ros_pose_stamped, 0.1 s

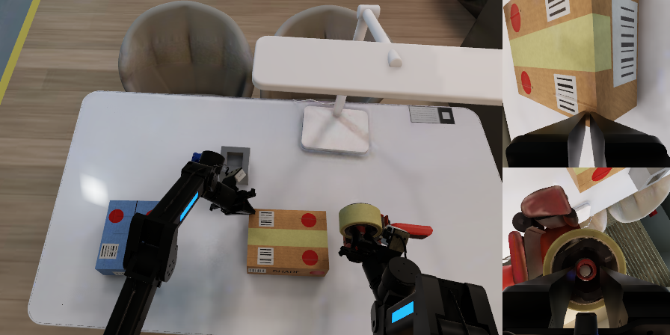R 389 -270 221, 91 14 -38, 6 88 47, 24. L 494 -8 89, -9 -71 -70, 7 70 -71, 0. Camera 67 -26 1104, 49 2 -87, 3 -100 -1
right_pose: {position: {x: 0.3886, y: -0.2698, z: 0.2211}, orientation: {x: 0.158, y: 0.817, z: 0.187, w: 0.522}}
right_gripper: {position: 0.0236}
left_pose: {position: {x: 0.4937, y: -0.0084, z: 0.0888}, orientation: {x: -0.052, y: -0.921, z: 0.386, w: 0.029}}
left_gripper: {position: 0.0000}

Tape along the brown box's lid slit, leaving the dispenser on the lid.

right_pose: {position: {x: 0.3854, y: -0.2632, z: 0.2258}, orientation: {x: 0.146, y: 0.823, z: 0.205, w: 0.509}}
right_gripper: {position: 0.0004}
left_pose: {position: {x: 0.4938, y: -0.0084, z: 0.0984}, orientation: {x: -0.051, y: -0.922, z: 0.383, w: 0.031}}
